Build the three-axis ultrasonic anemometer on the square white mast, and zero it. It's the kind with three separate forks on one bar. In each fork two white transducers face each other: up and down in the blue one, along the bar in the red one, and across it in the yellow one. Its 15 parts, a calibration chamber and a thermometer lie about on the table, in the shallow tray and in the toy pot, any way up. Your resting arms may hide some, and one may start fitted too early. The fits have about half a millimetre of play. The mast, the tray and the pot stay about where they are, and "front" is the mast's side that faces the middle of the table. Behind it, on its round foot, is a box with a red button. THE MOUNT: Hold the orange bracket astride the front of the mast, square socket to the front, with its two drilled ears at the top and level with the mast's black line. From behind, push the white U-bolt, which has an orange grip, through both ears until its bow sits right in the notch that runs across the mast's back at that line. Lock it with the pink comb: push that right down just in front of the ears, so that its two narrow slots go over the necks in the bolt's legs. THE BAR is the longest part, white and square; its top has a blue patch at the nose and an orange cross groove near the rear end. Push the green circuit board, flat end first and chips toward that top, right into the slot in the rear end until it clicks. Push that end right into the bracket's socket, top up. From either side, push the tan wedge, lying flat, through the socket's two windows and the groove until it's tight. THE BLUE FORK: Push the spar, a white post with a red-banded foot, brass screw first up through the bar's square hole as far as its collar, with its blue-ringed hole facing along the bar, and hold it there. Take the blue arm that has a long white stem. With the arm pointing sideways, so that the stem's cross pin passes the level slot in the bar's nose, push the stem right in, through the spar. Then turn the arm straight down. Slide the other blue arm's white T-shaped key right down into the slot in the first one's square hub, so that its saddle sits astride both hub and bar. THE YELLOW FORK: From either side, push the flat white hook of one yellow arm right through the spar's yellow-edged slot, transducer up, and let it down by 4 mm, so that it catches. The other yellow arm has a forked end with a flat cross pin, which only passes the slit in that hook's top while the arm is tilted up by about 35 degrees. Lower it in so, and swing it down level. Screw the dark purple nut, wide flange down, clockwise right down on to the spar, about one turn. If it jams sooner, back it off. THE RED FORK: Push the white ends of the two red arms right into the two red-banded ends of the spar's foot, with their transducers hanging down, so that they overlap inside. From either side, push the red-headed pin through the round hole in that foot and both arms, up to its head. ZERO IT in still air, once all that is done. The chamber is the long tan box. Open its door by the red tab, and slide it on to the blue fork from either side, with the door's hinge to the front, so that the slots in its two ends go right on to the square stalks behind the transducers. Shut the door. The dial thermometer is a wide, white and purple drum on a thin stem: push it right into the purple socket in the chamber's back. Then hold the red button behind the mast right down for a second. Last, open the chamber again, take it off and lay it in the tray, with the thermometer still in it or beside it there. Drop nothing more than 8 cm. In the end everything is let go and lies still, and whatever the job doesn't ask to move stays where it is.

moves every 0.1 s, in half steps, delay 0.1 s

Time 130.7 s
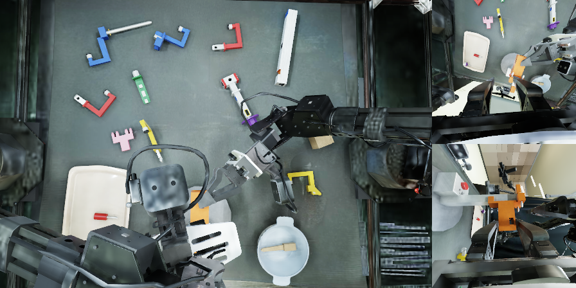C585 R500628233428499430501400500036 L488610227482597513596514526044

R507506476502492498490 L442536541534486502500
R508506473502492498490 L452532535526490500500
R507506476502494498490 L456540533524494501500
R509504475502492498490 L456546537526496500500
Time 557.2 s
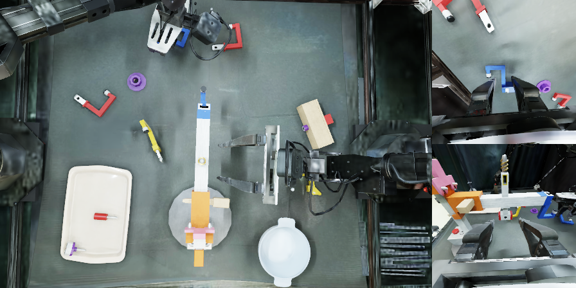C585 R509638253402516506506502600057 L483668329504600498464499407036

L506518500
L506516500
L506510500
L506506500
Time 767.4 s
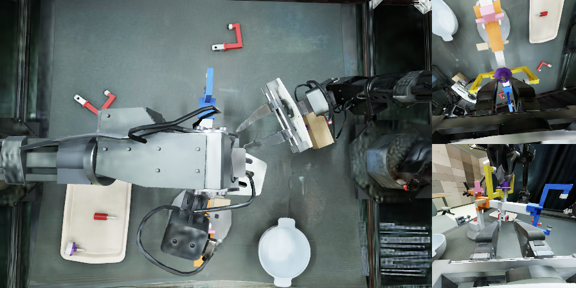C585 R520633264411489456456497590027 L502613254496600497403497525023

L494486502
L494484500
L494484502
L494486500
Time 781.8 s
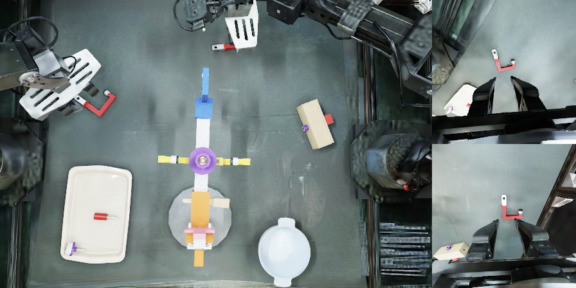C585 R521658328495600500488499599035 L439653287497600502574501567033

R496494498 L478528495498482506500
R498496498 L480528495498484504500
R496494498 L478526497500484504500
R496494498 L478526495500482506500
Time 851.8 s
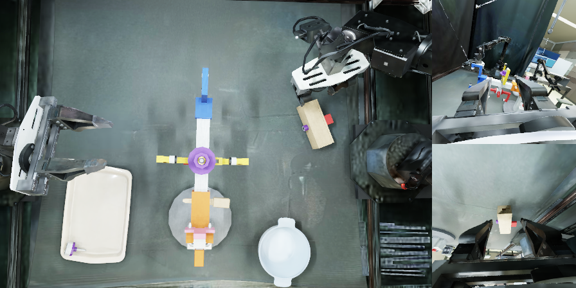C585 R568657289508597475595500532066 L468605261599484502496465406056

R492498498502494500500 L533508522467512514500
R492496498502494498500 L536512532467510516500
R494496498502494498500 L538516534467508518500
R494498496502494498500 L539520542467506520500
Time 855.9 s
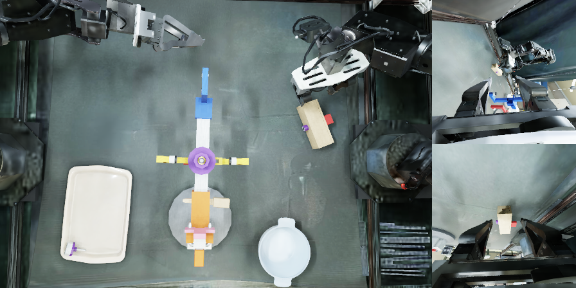C585 R568657290508597475595500532066 L501625309596527498525409466056

R494498498502494498500 L500498506
R492498496502494500500 L500500506
R494498496502494498500 L500498504
R494498496502494498500 L500500504
R494498496502494498500 L500498506
R494498496502494498500 L500498506
R494498496502494500500 L500498506
R492498496502494500500 L500498506
R494498496502494498500
R494498496502494498500 L500498504
R494498496502494498500
R494498494502494498500
R494498496502494500500
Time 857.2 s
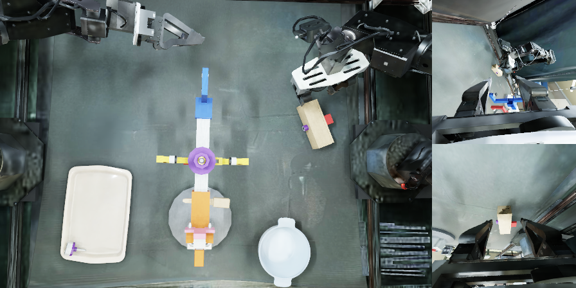C585 R568657290508597476595500533066 L501625309596527498525409466056

R494498496
R494498496
R494510492
R495520488
R497532484
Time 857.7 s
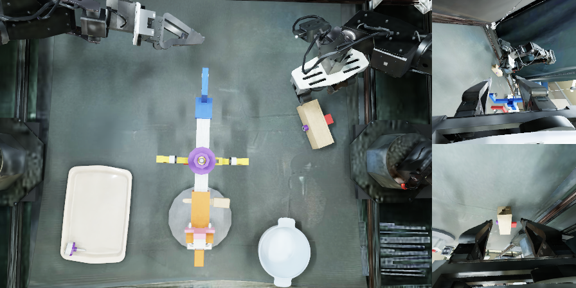C585 R568657290508597476595501532066 L501625310596527499525409466056

R499536478
R501536478498494498500
R501532478
R501526480498494498500
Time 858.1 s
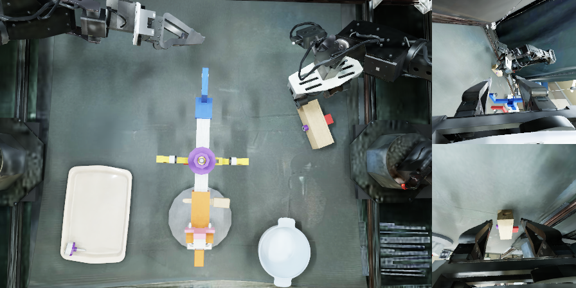C585 R568663289507597476595501532066 L501625310596527499525409466056

R499522482498494498500
R499520484500494498500
R499516484500494498500
R499516484500494498500
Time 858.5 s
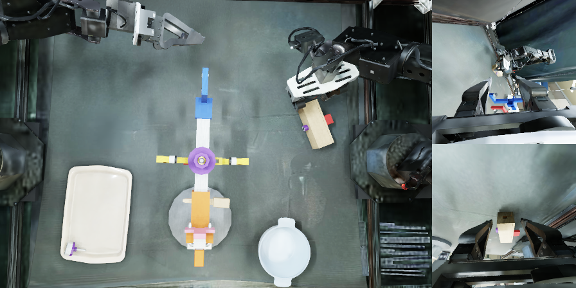C585 R568666288507597476595501532066 L501625310596527499525409466056

R501518484498494498500
R501516484498494498500
R499510486498494498500
R499506488500494498500
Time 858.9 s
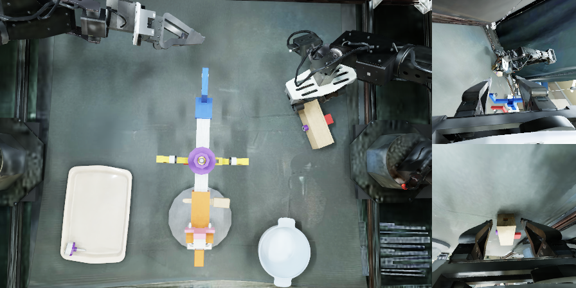C585 R568668287507597476595501532066 L501625310596527499525409466056

R497502488500494498500
R499502488500494498500
R499502488500494498500
R499502488500494498500
R499502488500494498500
R501502488500494498500
R499502490500494498500
R499502488500494498500
R499502488500494498500
R499502488500494498500
R499502488500494498500
R499502490500494498500
R499500490500494498500
R499502488500494498500
R499502488500494498500
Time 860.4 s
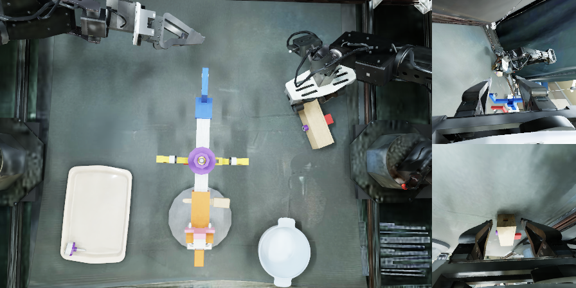C585 R568669287507597476595501532066 L501625310596527499525409466056

R499502488498494498500
R499502488500494498500
R499502488500494498500
R499502490500494498500
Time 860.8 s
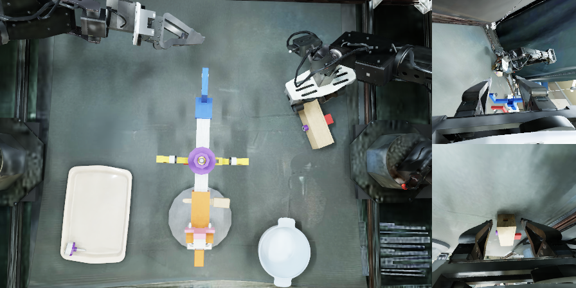C585 R568669287507597476595501532066 L501625310596527499525409466056

R499500490500494498500
R497500488500494498500
R499500490500494498500
R499502488498494498500
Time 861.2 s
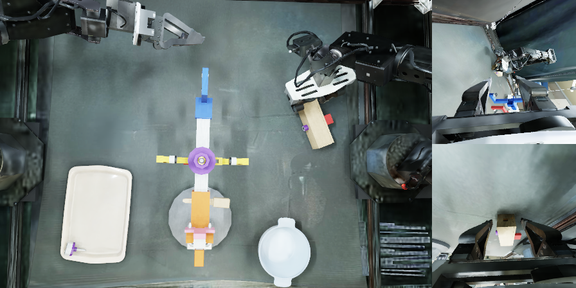C585 R568669287507597476595501532066 L501625310596527499525409466056

R499502488500494498500
R499502490
R499500490
R499500490
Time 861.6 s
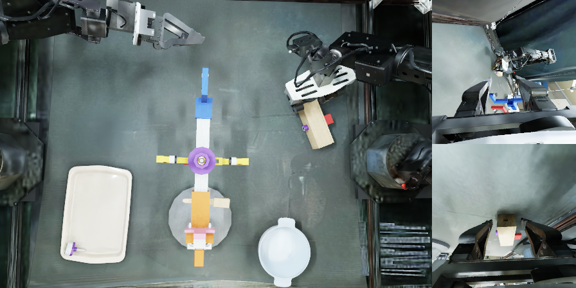C585 R568669287507597476595501532066 L501625310596527499525409466056

R499502488500494498500
R499500490500494498500
R497500488500494498500
R497500486502492496500
R497502484502494496500
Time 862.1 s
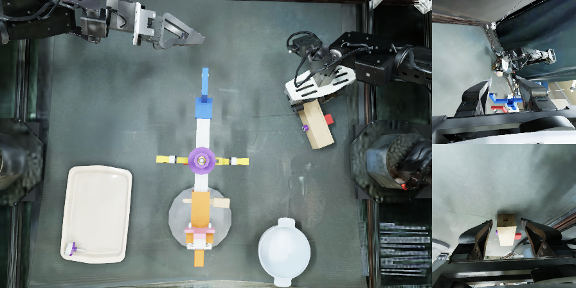C585 R568669287507597476595501533066 L501625310596527499525409466056

R497500488502494496500
R499500490502494496500
R499500490
R499500490
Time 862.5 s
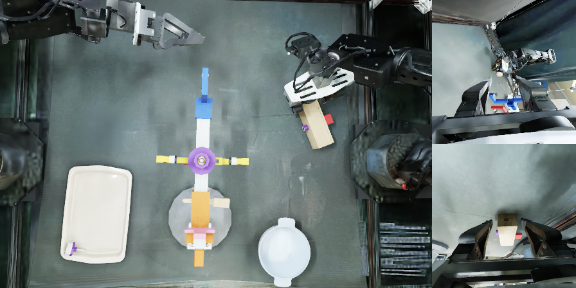C585 R568669286509597477594500533066 L501625310596527499525409466056

R497500490
R497500490
R497500490
R497500490
R497500490
R497500490
R497500490
R499500490
R499502490
R497500490
R497500490500496500460
R497500490500496498460
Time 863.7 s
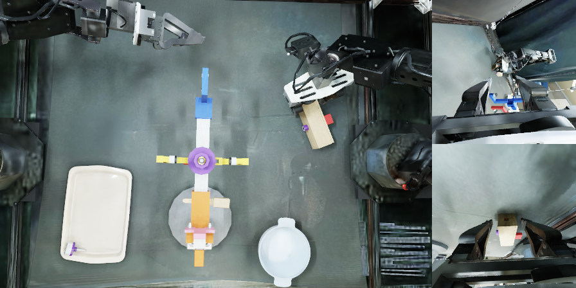C585 R568669286509597477594499533060 L501625310596527499525409466056

R500500492500496498460
R499500490500496498460
R499500490500496498460
R498500492500494498460
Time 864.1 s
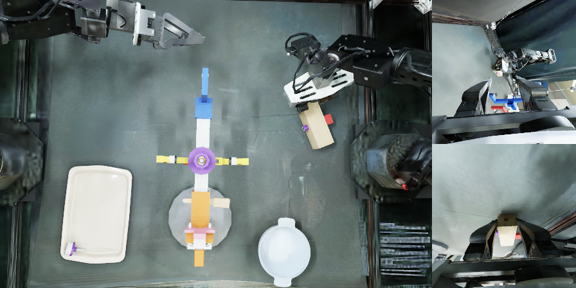C585 R568669286509597477594499533040 L501625310596527499525409466056

R500500492
R498500492
R497500490
R498500492
R498500492
R498500492
R497500490
R497500490
R498500492
R498500492
R498500492
R498502492
R498500492
R498500494
R498502494
R498502494
R498482494
R498464494
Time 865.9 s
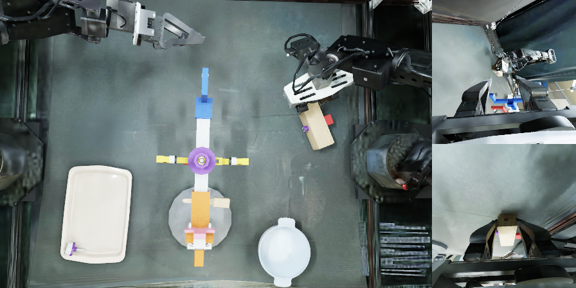C585 R568669286510597476594499534040 L501625310596527499525409466056

R481448509504500502490
R461444524508504506490
R446450535510506507490
R436458542513508509490
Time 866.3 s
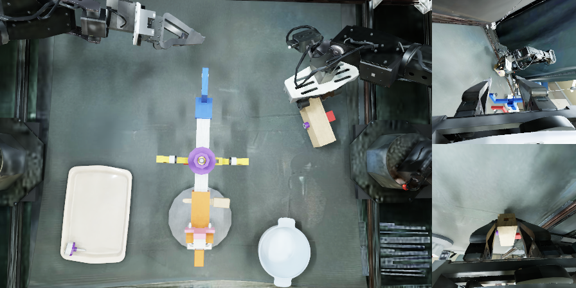C585 R565661288508597478595500532040 L501625310596527499525409466056

R434462544513508509490
R432464544513508509490
R430462544513508509490
R430462542512508507490
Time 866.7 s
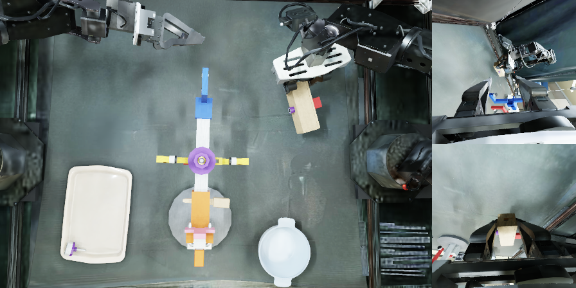C585 R555655296501599484597503525040 L501625310596527499525409466056

R430460540513508509490
R430458540513510509490
R430456540513510511490
R419446547515512513490
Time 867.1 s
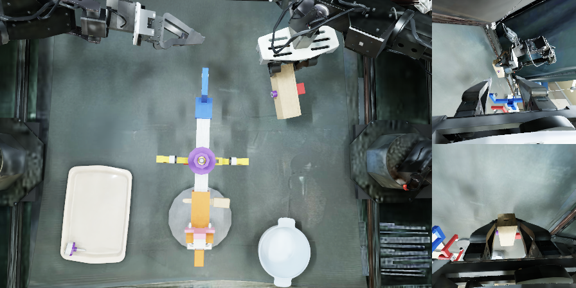C585 R545649304495599491598506517040 L501625310596527499525409466056

R407436552517514517490
R405428552517516519490
R405422550515516519490
R414426541513514517490
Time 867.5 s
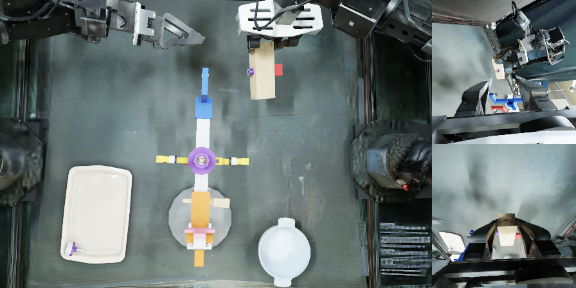C585 R531639313486599500599514507040 L501625310596527499525409466056

R424430536513512517490
R437438526511510515490
R447448519511508513490
R466464506506502508490
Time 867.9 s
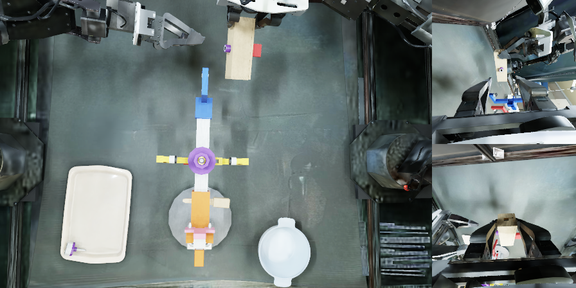C585 R520629320477597507597523499040 L501625310596527499525409466056

R478478499504498504490
R486486493
R488488495
R490488493
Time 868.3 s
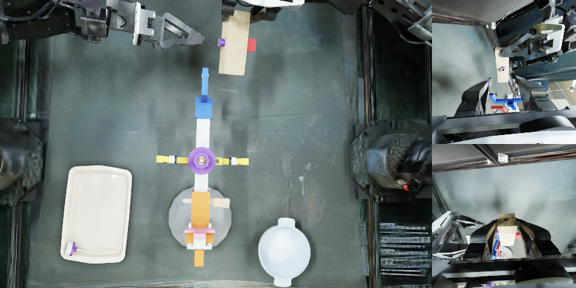C585 R518627321476597508597524498040 L501625310596527499525409466056

R490488493
R490486493
R490486493
R488486495
R490488495
R496492496
R498494498
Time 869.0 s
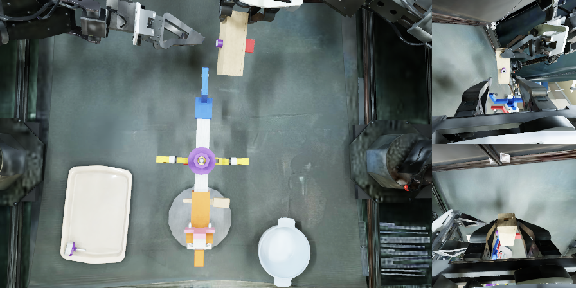C585 R517627321476597508597525499040 L501625310596527499525409466056

R498494498
R498494498
R498494498
R498494498
R498494498
R498492500
R498494498
R498494500
R498494500
R498494500 L512504499
R498494500 L526504498500498500500
R498494500 L536506496
R498494498 L539506490500500498500
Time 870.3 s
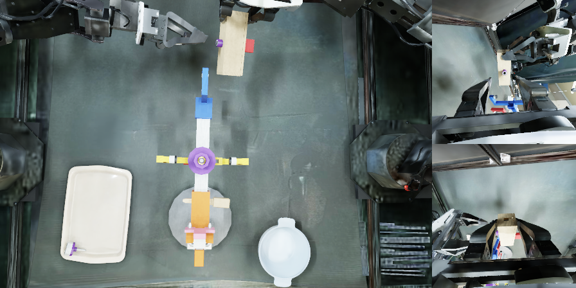C585 R517626321476597509597525499040 L503626310596527500525409466056

R498494498 L538504492
R500496500 L532506494500498498500
R500496500 L526504496
L524502495
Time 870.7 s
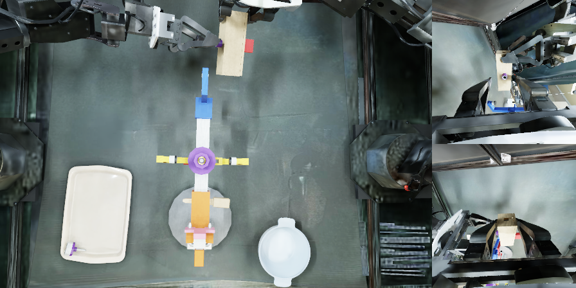C585 R516626321475597509597525500040 L509627310597526501525409467056

L522502495
L516502495
L516502497
L518500495
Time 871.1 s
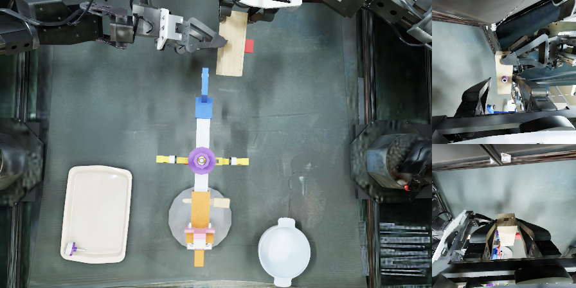C585 R516626321475597509597525500040 L512628309597526501525409468056

L516500495
R500496500 L510500495
L506500496
L506496496
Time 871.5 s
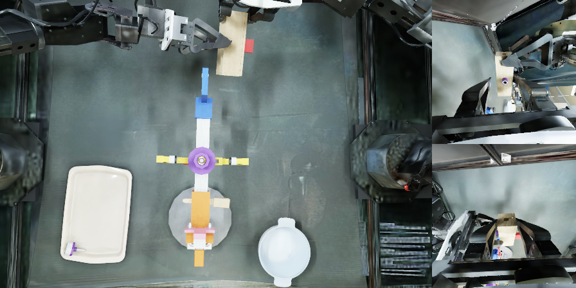C585 R516626321475596509597525500040 L513628309597526501525409468056

L504498496
L504500496
L504500494
L504498496
L504498496
L504498496
L504498494
L504498496
L502498496
L502498496
L502498496
hold
hold
L502498496
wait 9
L500496500500502498500
L496494500502504498500
L496496500
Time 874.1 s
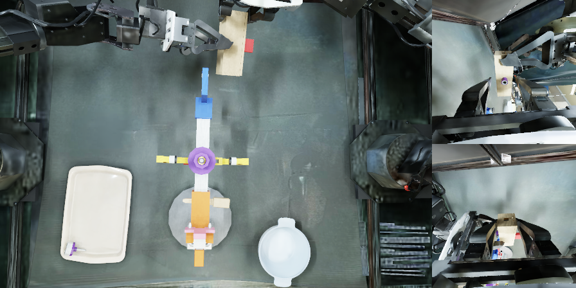C585 R516626321475596509597525500040 L514628308597525500524409467056

L496498502
L496498506
L498498506
L498498508
L496496506
L496498506
L496498506
L496498506
L496498506
L498500506
L498498506
L498498504
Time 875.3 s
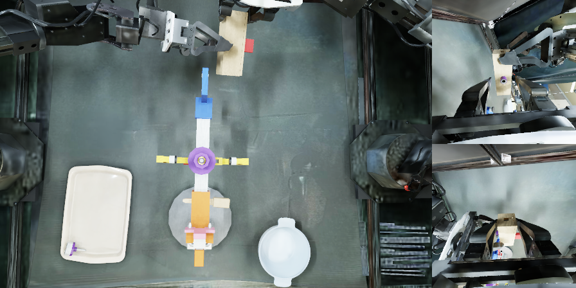C585 R516626321475596509597525500040 L514627308597525499523409466056

hold
L500496504
hold
hold
L498498504
hold
L498498504
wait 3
L500498500500500500460
L500498500500500500460
L500498500500500500460
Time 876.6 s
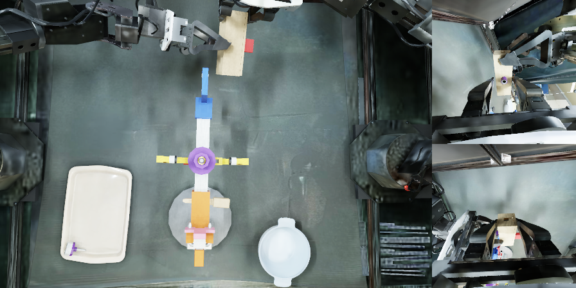C585 R516626321475596509597525500040 L513627308597525499523409466040

L500500502498500500464
L502498502498500500464
L500500500498500500464
hold
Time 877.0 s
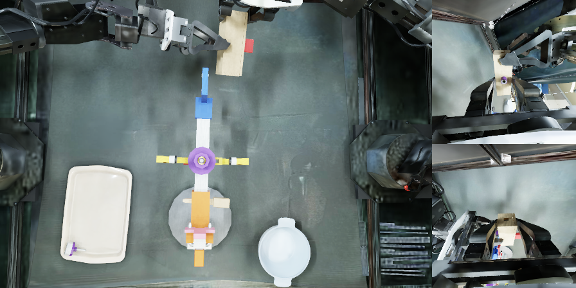C585 R516626321475596509597525499040 L513627308597525499523409466037

hold
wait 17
R500500500500500500514
R502502500500500500513
R500500500500500500511
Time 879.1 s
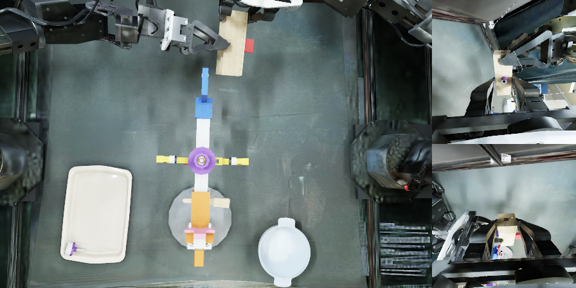C585 R516626321475596509597525499046 L513627309597525499523409467037

hold
L502504496
L502504496
L502502496
L502502496
L502504494
L502504494
L500504496
L502504494
L500504496
L502506496
L502504494
L500504496
L500504496
L500504496
L502506496
L502504494
L502504494
L500504498
L500504498
L500504496
R504482498 L502504496
R510464495 L502504496
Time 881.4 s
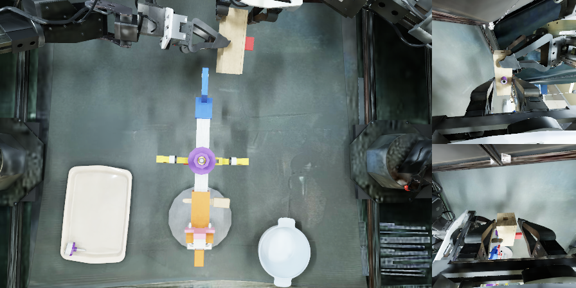C585 R517626320476597509597525499052 L513627309597525499523408467037

R514442495 L502504496
R518428495 L502506496
R529428484504496504476 L500504498
R540432472504492502476 L500504496
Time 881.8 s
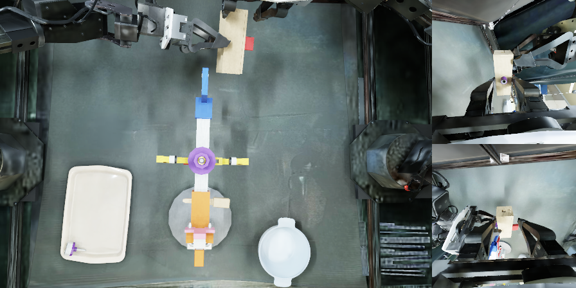C585 R519618318476597508597524500047 L513627309597525499523409467037

R533454478504492502486 L500504496
R538470466504484498500
R543476455506474496500 L500504496
R536480458506476498500 L500504496
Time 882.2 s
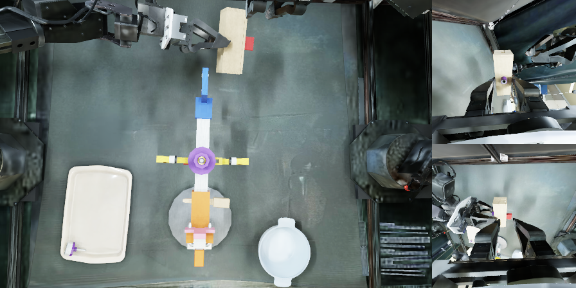C585 R526609313475596509597524508029 L513627309597525499523409467037

R531484456508472496500 L482504505508502500490
R531490454510466495500 L465508510516504499490
R529492454512460493500 L441506515526508496490
R526494458512458493500 L423502523534510494490
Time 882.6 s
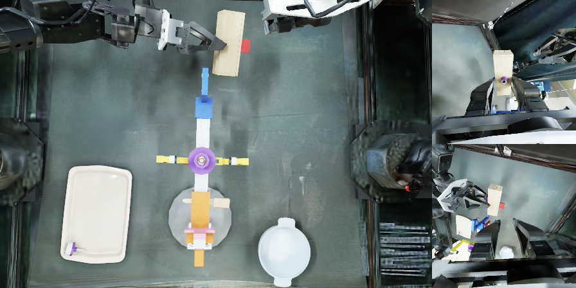C585 R532605306475596510594522527029 L511628309597525498522411459037

R518504463510458493500 L421502521536514492490
R514508469512460493500 L427502514535516490490
R506512474512460493500 L444502503535518490490
R501516476512458493500 L458500498535518490490
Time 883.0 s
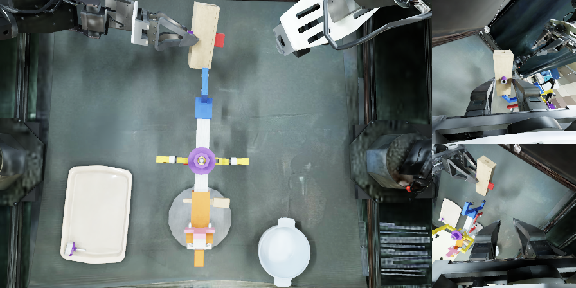C585 R536604299475596512584515552029 L499629313598521495513422438037

R493522480510458493500 L476500495535518488490
R489524483510458493500 L486500495533520488490
R477530489510460493500 L498506494531520488490
R471536492512460493500 L508508496529520488490
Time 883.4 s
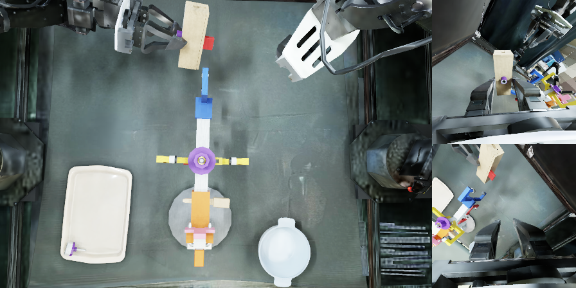C585 R535606296475596512568508573029 L495628312598515487499439421037

R456548501510462493500 L520506497529522486490
R446556505508462494500 L526506496529522484490
R447552511506474494500 L532504494529524484490
R449542515504486496500 L535504490529524484490
